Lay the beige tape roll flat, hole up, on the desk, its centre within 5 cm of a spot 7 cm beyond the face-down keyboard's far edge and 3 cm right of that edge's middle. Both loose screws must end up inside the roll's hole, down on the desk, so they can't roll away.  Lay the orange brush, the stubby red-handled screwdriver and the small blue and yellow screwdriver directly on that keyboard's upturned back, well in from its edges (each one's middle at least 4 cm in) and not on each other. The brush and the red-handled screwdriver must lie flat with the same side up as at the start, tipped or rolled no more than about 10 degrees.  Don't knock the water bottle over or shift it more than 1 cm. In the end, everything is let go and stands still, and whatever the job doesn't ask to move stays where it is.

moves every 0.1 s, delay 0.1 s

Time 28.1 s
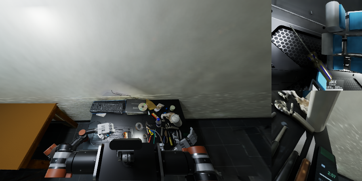C550 R608779339503564576400500503141e609770254 L417799342497600506573498568010e324755283

L500500500500500500512
hold
hold
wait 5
L504492499501500500500
L508483497502501500500
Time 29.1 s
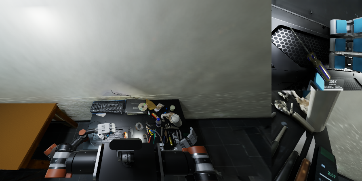C550 R608779339503564576400500503141e609770254 L418797342497600506573498568020e325755284

L524481492504504501507
L539481487505505503507
L548482484507506503509
L553484483508507503507
L556491483508507503509
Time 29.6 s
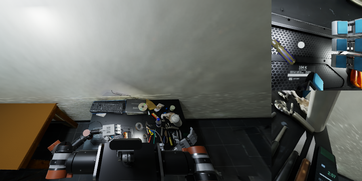C550 R608779339503564576400500503141e609770254 L439788334493598516579496561032e332757292

L556496483508508503507
L556499482508508502509
L557502482509507502507
L554504481507507503509
L553504483507507503507
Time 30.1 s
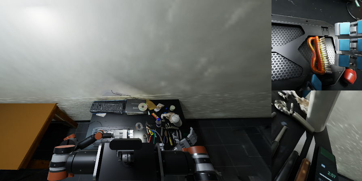C550 R608779339503564576400500503141e609770254 L469790325490594532587493549046e352761303

L545503486506506502507
L538502487505505502505
L528501490504503501505
L521501493503503501500
L511501496
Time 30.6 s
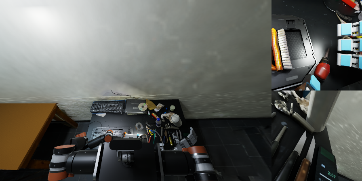C550 R608779339503564576400500503141e609770254 L488792319490591541591492540053e370764306

L503499499
hold
hold
L500510499
L500520499
L500520497
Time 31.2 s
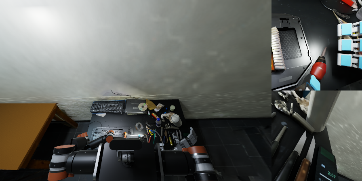C550 R608779339503564576400500503141e609770254 L489795319490590542591492540054e372764305

L500518497
L500513499
L500508499
L500506500500500500487
L501505500500500500487
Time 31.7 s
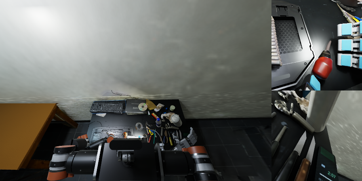C550 R608779339503564576400500503141e609770254 L489802318490590542591492540043e372766301

L501502500499499500466
L500500500499499500466
L500500500500500500506
L500500500500500500505
L500500500500500500505
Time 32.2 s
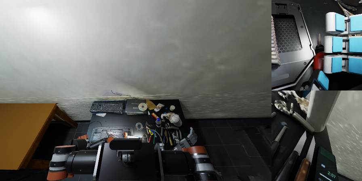C550 R608779339503564576400500503141e609770254 L489802318489591541591492540001e373766301

L500500500500500500505
hold
L500496500
L500493500
L500484501
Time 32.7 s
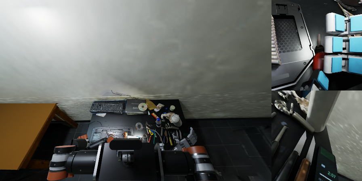C550 R608779339503564576400500503141e609770254 L489801318489591541591493541002e373766301

L500476500
L500486502e501499502
L500497502e501502496
hold
hold
